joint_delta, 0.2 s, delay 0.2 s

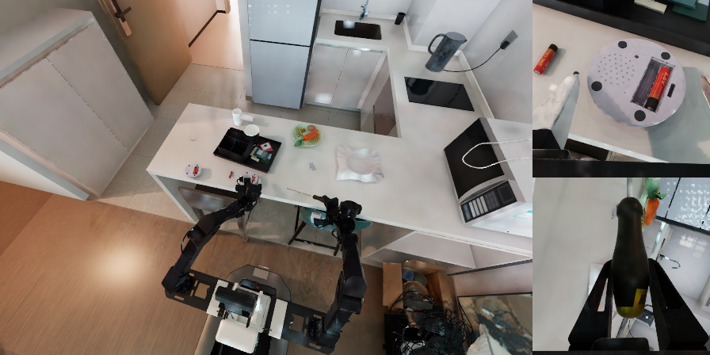R joints 4 116 -90 6 23 -109, 507 -226 145, 77 45 -46, 33 33 88, 28. L joints -27 138 -94 -11 41 -22, 555 166 54, 89 29 -34, 31 -95 0, 100. Camera 26 -81 1023, 51 14 -85, 28 -96 0

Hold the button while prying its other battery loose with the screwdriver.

R500500500500500500472 L509523501473493507501
